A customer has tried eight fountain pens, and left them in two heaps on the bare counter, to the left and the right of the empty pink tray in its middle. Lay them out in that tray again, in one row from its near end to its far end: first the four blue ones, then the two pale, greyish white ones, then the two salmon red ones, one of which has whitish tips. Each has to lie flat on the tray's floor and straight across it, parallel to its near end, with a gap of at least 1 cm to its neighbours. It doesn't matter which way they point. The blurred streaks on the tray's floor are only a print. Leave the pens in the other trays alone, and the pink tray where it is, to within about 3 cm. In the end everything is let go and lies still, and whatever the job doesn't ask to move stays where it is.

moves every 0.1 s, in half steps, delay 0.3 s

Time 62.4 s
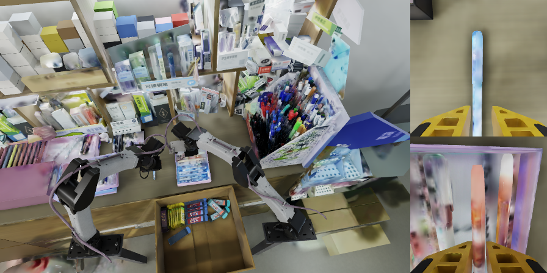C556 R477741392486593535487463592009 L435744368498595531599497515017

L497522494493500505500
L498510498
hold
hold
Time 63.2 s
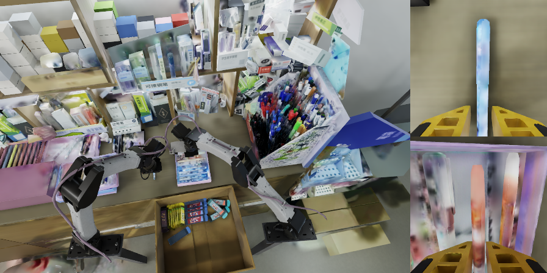C556 R477743392486593534487464592009 L434748367495596527599501515017

L503496504
L503496504
L504496503
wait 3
R500498500500500500507 L502500498500500500488
R500498500500500500507 L502500498500500500488
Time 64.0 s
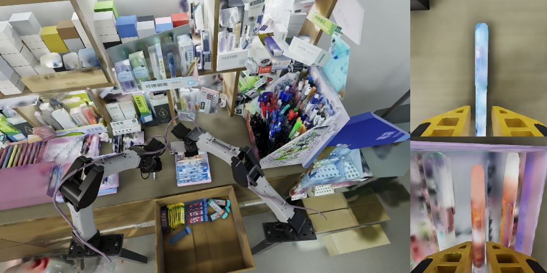C556 R477743392486593534487464592009 L434747368495596528599501515017

R500498500500500500505
hold
hold
hold
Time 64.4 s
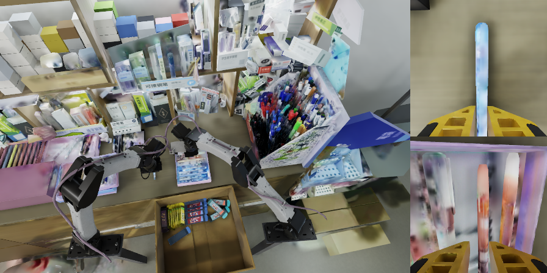C556 R477743392486593534487464592015 L434747368495596528599501515008

R498490502 L502490502503500496500
R498480502502500502500 L503478506507500495500
R496462503505500507500 L507458511511500493500
R496448503507500509500 L510436513515502490500
